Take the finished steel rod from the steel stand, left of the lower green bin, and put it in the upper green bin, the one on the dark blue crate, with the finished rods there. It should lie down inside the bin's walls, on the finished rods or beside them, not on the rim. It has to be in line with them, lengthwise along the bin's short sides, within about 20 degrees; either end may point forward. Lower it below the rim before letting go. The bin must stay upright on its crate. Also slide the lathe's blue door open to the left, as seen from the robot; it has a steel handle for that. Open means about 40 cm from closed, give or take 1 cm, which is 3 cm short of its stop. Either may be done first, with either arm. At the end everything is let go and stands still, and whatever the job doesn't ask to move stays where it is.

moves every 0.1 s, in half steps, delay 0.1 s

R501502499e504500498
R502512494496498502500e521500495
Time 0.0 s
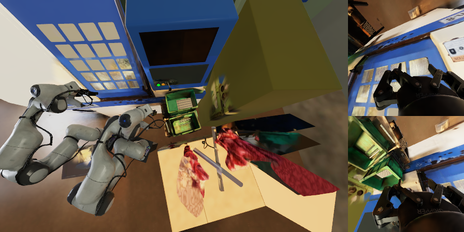C576 R452697313513588545405499531088e393653175 L323699354513589544404500528089e293652207

R503526487492496503500e543500488
R506544481486492506500e574498483
R506562476479488511500e609498479
R504582474475486513500e639500482
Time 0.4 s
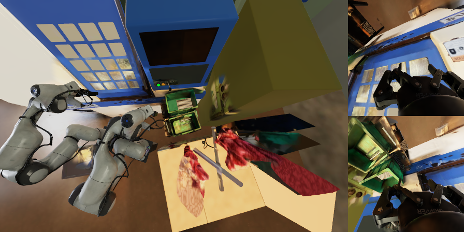C576 R453701310512590542404499529088e397653174 L323699354513589544404500528089e293652207

R506602473470486513500e664500490
R508622473462484512500e679502504
R508638470458482508500e687504522
R509654468453482504500e689508540
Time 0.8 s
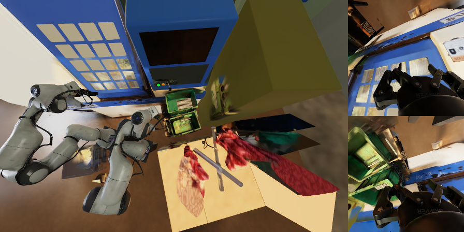C576 R455716304503596528402497521088e418654172 L323699354513589544404500528089e293652207

R511664467450480499500e688512560
R513670464447478493500e681514576
R515672459448478486500e670518592
R517668456448476480500e655518606
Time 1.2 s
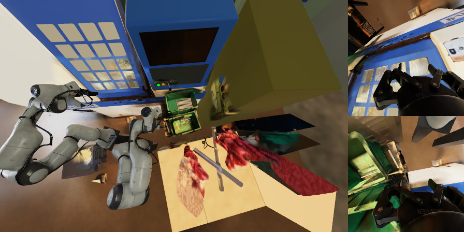C576 R457742298501600503400501510088e445657178 L323699354513589544404500528089e293652207

R521660455450476475500e635520613
R526648453454476470500e617518618
R529632456460476467500e597516616
R533612460464476465500e579514610
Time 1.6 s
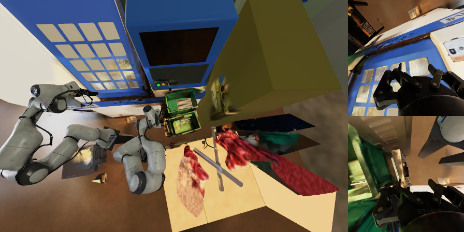C576 R459767291512597480401511494088e466661193 L323699354513589544404500528089e293652207

R535592464471476466500e560510601
R537570471477480469500e545506588
R534550480484484473500e528500571
R530528487490490478500e516494552
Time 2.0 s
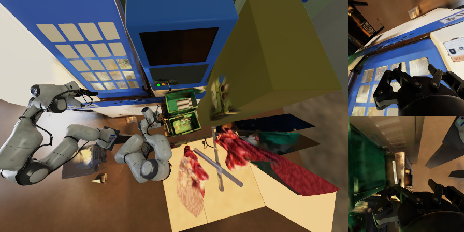C576 R462783285528591468405522480088e476664206 L323699354513589544404500528089e293652207

R525512496495494482500e506490535
R521500500496496486500
R519496503499498489500
R517496505499500489500
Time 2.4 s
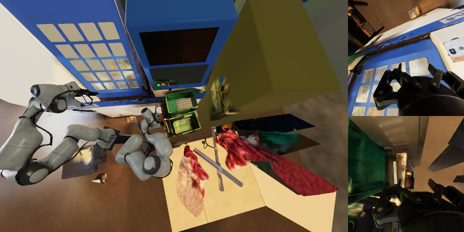C576 R463785283533588466406525476088e478665210 L323699354513589544404500528089e293652207

R516496503501500490500
R516496503500500492500
R513496503500500492500
R513496503500500492500
R513496503500498492500
R513498503500498492500
R513498503500498492500
R513498503500498492500
R513498503500498492500
R513498503500498492500
R511498502500500492500
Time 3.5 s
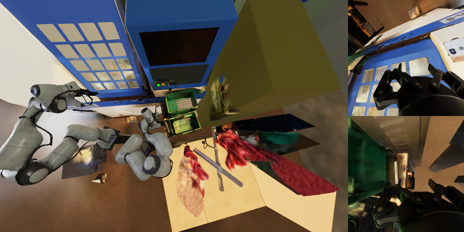C576 R464785283534588466407526475088e478665210 L323699354513589544404500528089e293652207

R507498501500500494500
R504498501
hold
hold
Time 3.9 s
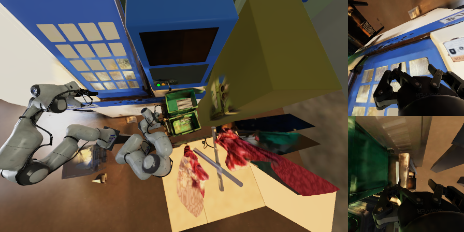C576 R465785284536587466408529475088e478664211 L323699354513589544404500528089e293652207

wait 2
R517506496503500500500
R531512493
R528512490504500501500
R529514486
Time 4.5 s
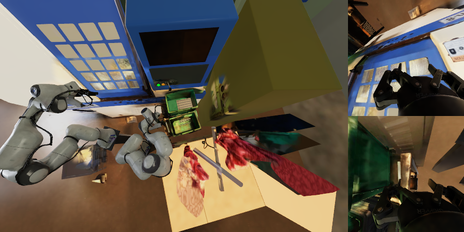C576 R468786284538586466408531475088e478664211 L323699354513589544404500528089e293652207

R528514487505498507500
R526514489505496507500
R522514490506494508500
R518514492503496508500
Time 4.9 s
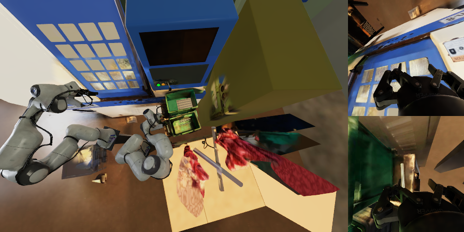C576 R473788282539586468408532476088e477664208 L323699354513589544404500528089e293652207

R514514494503496508500
R511516497503496508500
R513516498502496507500
R510514498502496507500
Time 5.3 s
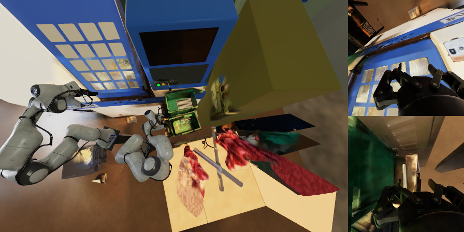C576 R475789281539587468408532476088e477665207 L323699354513589544404500528089e293652207

R506510500502496507500
R500506500502496507500
R497504503503496505500
R496504502503496505500
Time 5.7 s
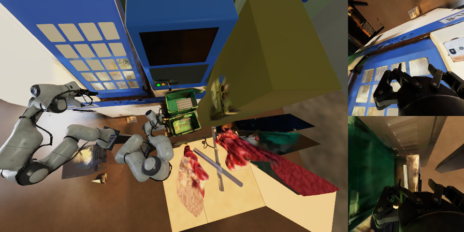C576 R476790281538587468408532476088e477665207 L323699354513589544404500528089e293652207

R496504502503496505500
R496504502502496507500
R496504502502496507500
R496504502502496507500
R494504500502496507500
R496504502502496507500
R496504499503498505500
R497502497503498505500
R497502497
